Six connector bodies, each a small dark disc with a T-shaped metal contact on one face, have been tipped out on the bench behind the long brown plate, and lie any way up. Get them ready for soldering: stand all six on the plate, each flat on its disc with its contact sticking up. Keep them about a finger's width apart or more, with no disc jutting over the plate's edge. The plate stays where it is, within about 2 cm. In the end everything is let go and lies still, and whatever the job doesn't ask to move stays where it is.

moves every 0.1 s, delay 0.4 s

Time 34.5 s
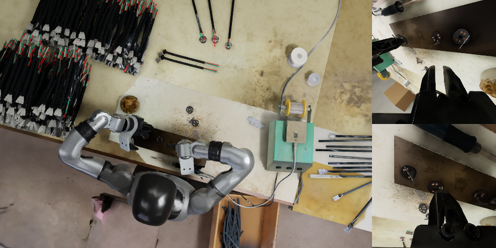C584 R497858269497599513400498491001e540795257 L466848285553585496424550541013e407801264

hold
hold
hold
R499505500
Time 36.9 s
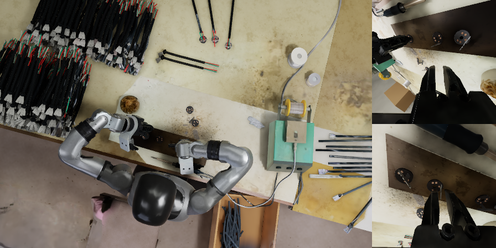C584 R497861269496599513400498491012e539797258 L466847285554584495424551541013e407801264

R505494531509501500511e502508502
R506497535510501500511
R506497538511501500506
R505499534510501500516
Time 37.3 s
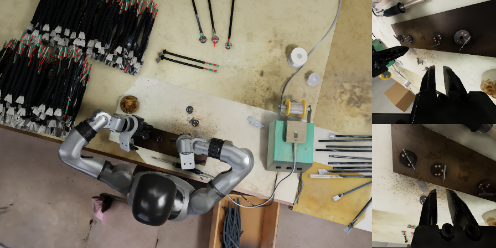C584 R498856276497598519400498492016e539795257 L466847285554584495424551541013e407801264

R505500529509501500515
R504501525508501500508
R504500521507501500500
R503500517506501500500
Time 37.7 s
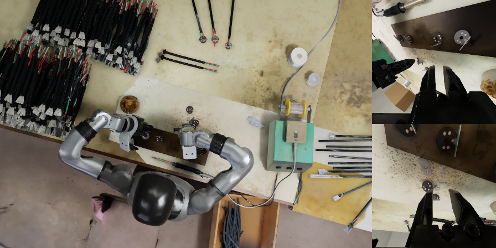C584 R500856287497596529400500492030e540798258 L466847285554584495424551541013e407801264

R502500514506501500500
R501500512505501500500
R501500511505501500500
R502499511505501500500e502507501
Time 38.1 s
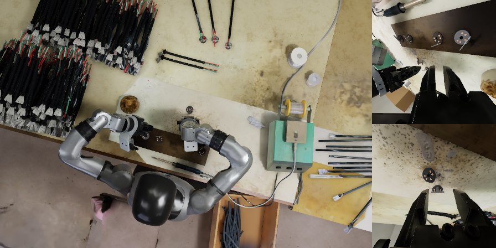C584 R501857294498593536400500493041e539799259 L466847285554584495424551541013e407801264

R502500511506501500500e502508501
R500497509505500500500
R499496507505500500500
R498497505505500500500
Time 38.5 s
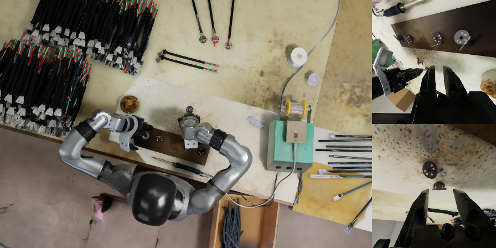C584 R502858298498591541400500494041e539800259 L466847285554584495424551541013e407801264

R498498504504500501500
R499497503
R499497502
R500496502
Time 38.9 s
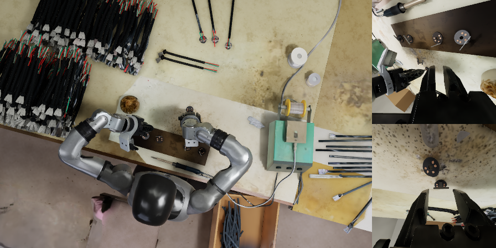C584 R502859300498590545400501495041e539802259 L466847285554584495424551541013e407801264

R500496503
R500497502
R500498502
hold
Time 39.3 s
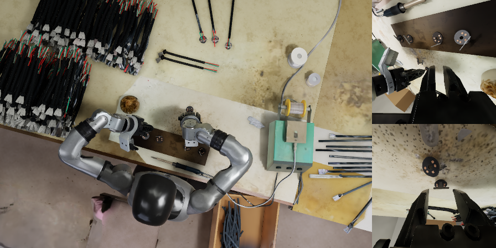C584 R502859300498589546400501495041e540803259 L466847285554584495424551541013e407801264

hold
hold
R500504503503497500500
R500509506505494500500
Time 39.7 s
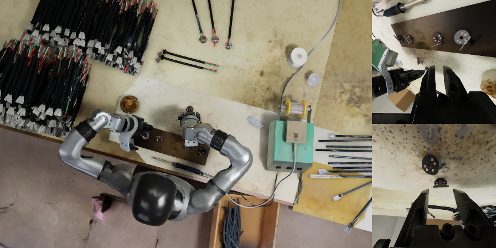C584 R502858300498588547400501495041e540803259 L466847285554584495424551541013e407801264

R500513507504495500500
R500515507501497500500
R500513505
R501511504
R501507502
R500506501
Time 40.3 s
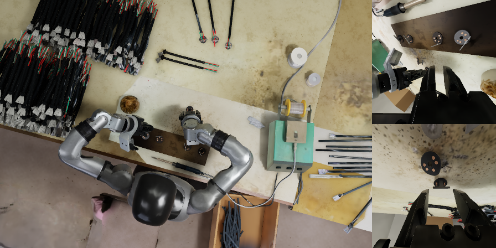C584 R502861303495586551401500490041e540805259 L466847285554584495424551541013e407801264

R500504500499500499460
R500504499499500499460
R500503499499500500471
R500503499499500500471
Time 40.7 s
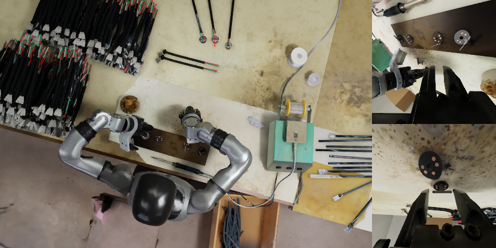C584 R502863304494586551401500489041e540806260 L466847285554584495424551541013e407801264

R500503499499500500471
R500499498 L499500501
R500494498 L498500501
R497485495499499500490 L494500503
R493477494500498500490 L491499504
R484478491500496500490 L487499506
R477483489499494500490 L485499506
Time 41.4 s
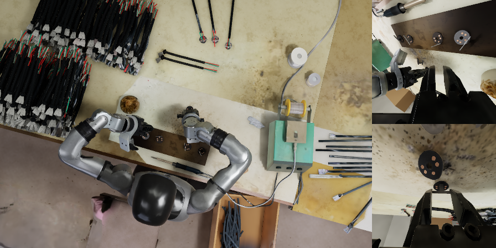C584 R502863304495586551401500489030e539806260 L466847285554584495424551541013e407801264

R469490486498491500490 L482499508
R463494485498489501490 L480499508
R474497490498492501490e489504508 L486500506
R474497491499492500490e487505509 L486500506
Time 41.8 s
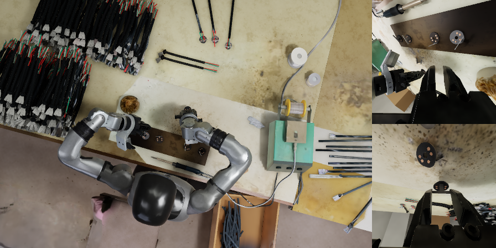C584 R499857303494586551401501486030e538803260 L463847286554584495424551541013e407802263

R469496489499491500490 L484499506
R469497489499491500490 L484499507
R469496489499491500490 L483499507
R466496489498491500490 L482499507
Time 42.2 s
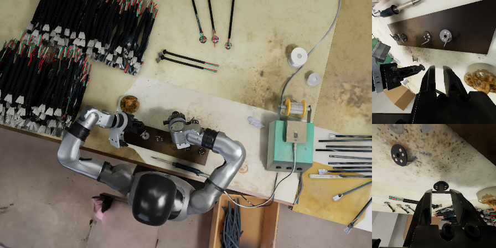C584 R488855298488587548403501474030e533802264 L457847288554584495424551540013e406802261

R467497489498491500490 L482499507
R466497488498490501490 L482500507
R465497488498489501490 L481499508
R469497489498490500490 L482500507
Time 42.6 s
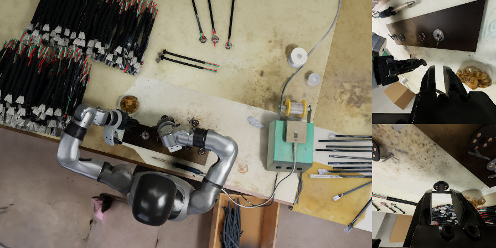C584 R477855294483588545408501462030e526802267 L452846290554584495424552540013e406802261

R471499490498490500490 L482500508
R473499491498490500490e479505502 L483500507
R475500492498491500490e481505501 L484500507
R480501495499493501490 L486500506
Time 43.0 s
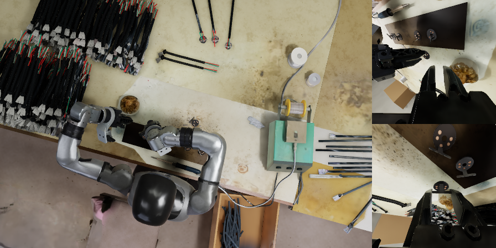C584 R464854290477589540414500449030e517802269 L447845292555584494425552540013e405802261

R485502497500494500490 L487500505
R486502496500494501490 L489500505
R489502497500495500490 L491500504
R493501499 L493501503
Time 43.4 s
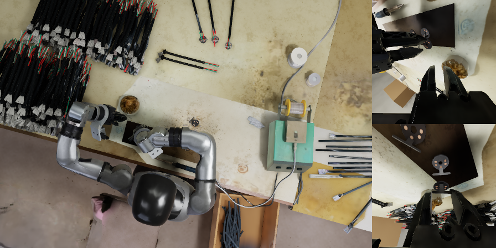C584 R455855286473590534420499440030e509803270 L442845294555583495425552540013e405802261

R495502500500497500490 L494501503
R496504500500497500490 L493501503
R496505499499496500490 L492501504
R496505499499496500490 L493502503
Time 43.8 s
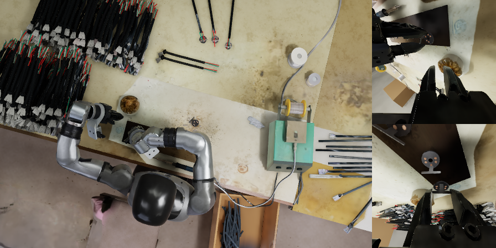C584 R450856285470590532425499434030e505803270 L439845295555583495425552540013e405802261

R498505500 L493502503
R499505500500498500490 L494501502
R500504500 L495502502
R501503500 L497502501
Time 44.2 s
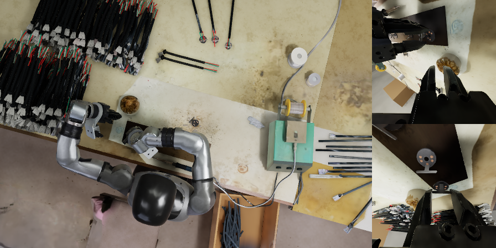C584 R448857284468590530428498430030e504804270 L437844296555583495425552540013e405802261

R501502499 L498501501
L498501501
L498501501
L498501501
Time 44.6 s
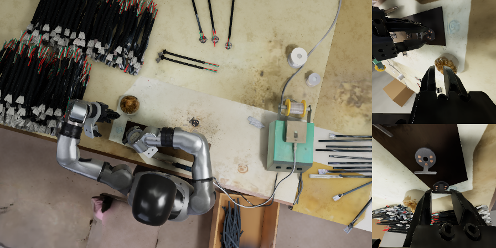C584 R447859284468590530430498429030e503804270 L436844296555583495424552540013e405802261

hold
hold
hold
hold
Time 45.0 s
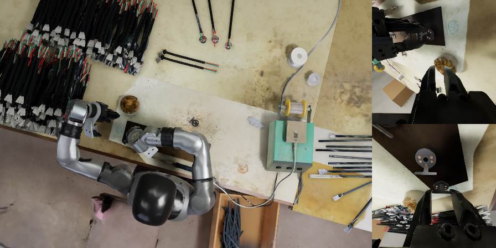C584 R448859284468590530430498429030e503805270 L436844296554584495424552540013e405802261

R499503501
R498507502
R498508502
R499507502
R499505502
R499504501
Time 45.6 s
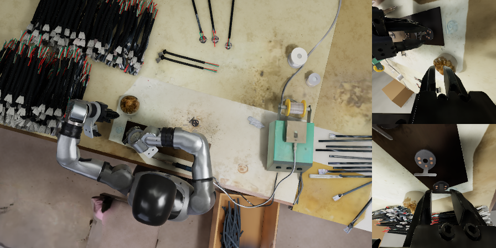C584 R448859284468590529430498429030e503805270 L435845296554584495424551540013e406802261

R499503500
hold
R499501500500499500514
R499501499500499499510
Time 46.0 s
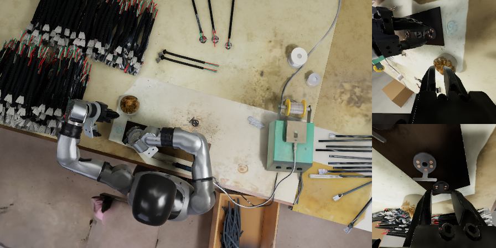C584 R447862284468590529430498429030e503806270 L435845296554584495424551540013e406802261

R499501499500499499508
R500500500
hold
hold
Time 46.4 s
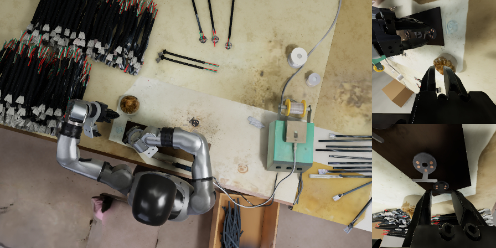C584 R447862285468590529430498429031e503807270 L435845296554584495424551540013e406802261

R501495500
R501492499
R505486498
R510481497
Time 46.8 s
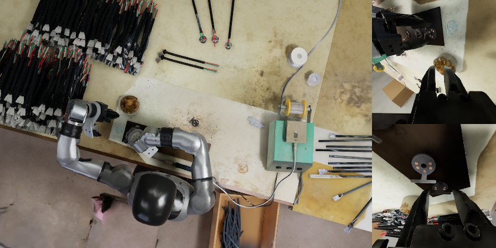C584 R447863284468590529430498428039e502807270 L435845296554584495424551540013e406802261

R518483497498500500500
R525486497
R532492498497499499500
R538497499497499499500
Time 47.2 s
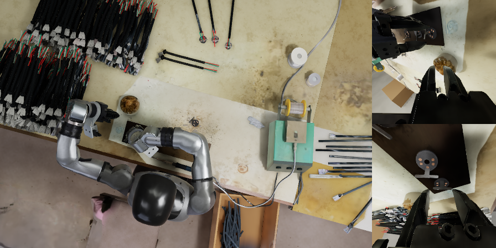C584 R448860285468590530430499429039e504805270 L435845296554584495424551540013e406802261

R527501497498499499500
R528501499498499499500
R531500500499499498500
R534499503e528507494
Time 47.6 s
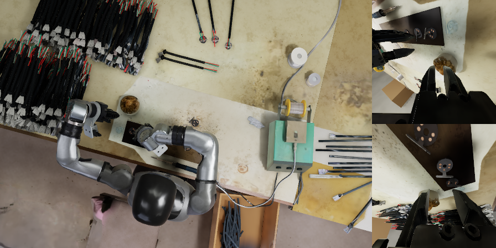C584 R459855286470591529429499430039e513802270 L435845296554584495424551540013e406802261

R534500500498498498500e527508492
R536499502
R536498503499499498500
R534500501499498498500
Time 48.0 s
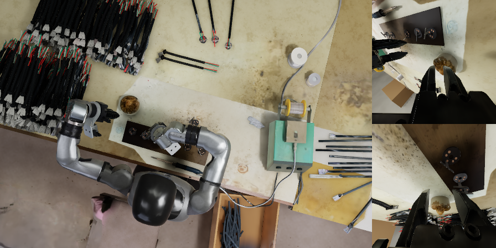C584 R469855287471592528428499431039e522802268 L435845296554584495424551540013e406802261

R536500502498499498500
R535500502
R533500502498499498500
R531501503
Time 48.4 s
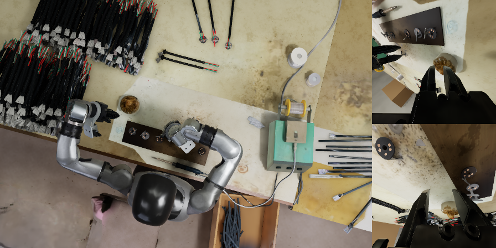C584 R483855288473593526428499431039e533804264 L435845296554584495424551540013e406802261

R528501504499499498500
R518500503
R514500503
R513502503500501499500
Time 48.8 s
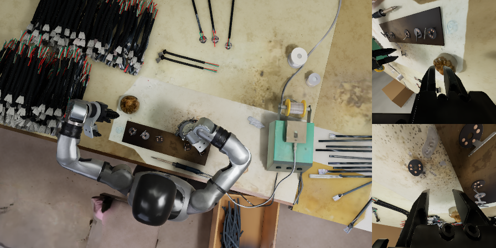C584 R494855288475594524428498430039e539804260 L435845296554584495424551540013e406802261

R515503503
R512502503
R510501502500500499500e503495496
R508502502e502492497
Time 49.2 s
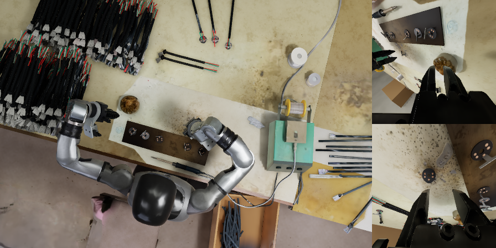C584 R502856289476595522429499430039e542806258 L435845296554584495424551540013e406802261

R508503503500500498500
R506506501
R504504502
R502504501499500499500
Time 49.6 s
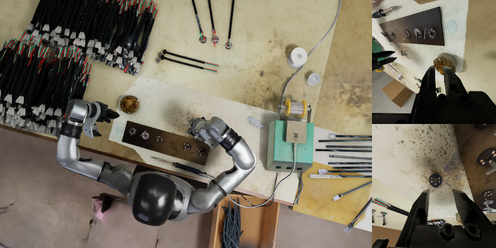C584 R505856290477595522428498430039e543807257 L435845296554584495424551540013e406802261

R500502500e499494500
Re499494499
hold
hold
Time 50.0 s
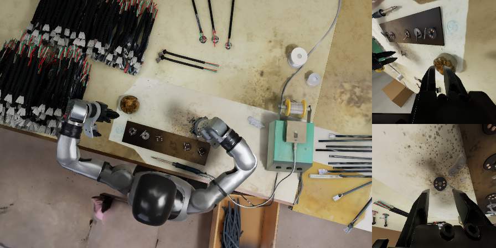C584 R508858290479595522428500430039e544806256 L435845296554584495424551540013e406802261

hold
hold
R498507503502499502500
R496515505503497504500
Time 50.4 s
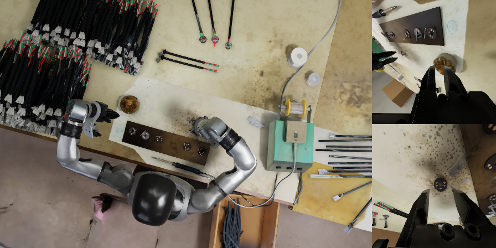C584 R508858291479596521428499431039e543805256 L435845296554584495424551540013e406802261

R496517506503498503500
R495513507503498502500
R495509505
R497508504
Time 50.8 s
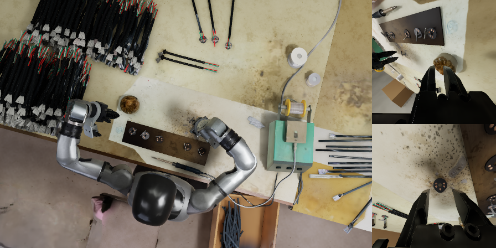C584 R508860291478595521428498430039e544806256 L435845296554584495424551540013e406802261

R498505503
R498504501
R499503500500500500461e499496501
R499502500500500500461e499496501
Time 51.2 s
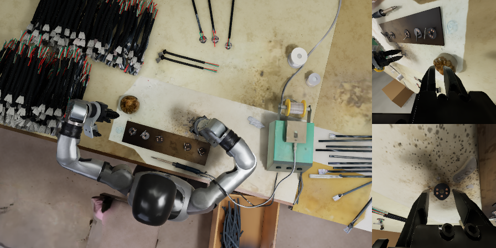C584 R507865292475594523429498429039e544810256 L435845296554584495424551540013e406802261

R499501500500500500473
R498501499499500500473
R499501499499500500473
R499497498 L503499499499500498500
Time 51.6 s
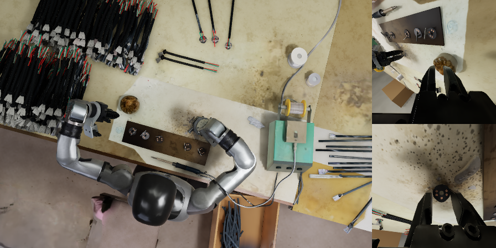C584 R506866293475594523430499429028e544811256 L435845296554584495424551540013e406802261

R499494498 L505498498498499497500
R498485498501499502490 L512496496495499492500
R497477498503499505490 L517494495492498489500
R491473498506497511490 L524491493489498484505
